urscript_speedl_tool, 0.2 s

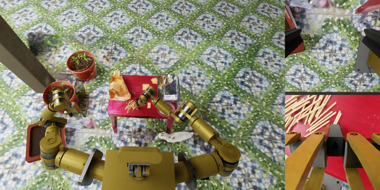R -18 1304 580, -11 96 27, 93 0 37, 0. L -485 1203 448, -2 100 0, 100 2 -1, 91. Camera 1323, 1 88 47, 100 -2 0

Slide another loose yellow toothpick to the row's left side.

speedl(in_tool([-0.019, 0.047, -0.003, 0.02, 0.00, -0.03]), a=5) # right
rq_move(254) # right
speedl(in_tool([0.000, 0.000, 0.000, 0.00, 0.00, 0.00]), a=5) # left
rq_move(0) # left
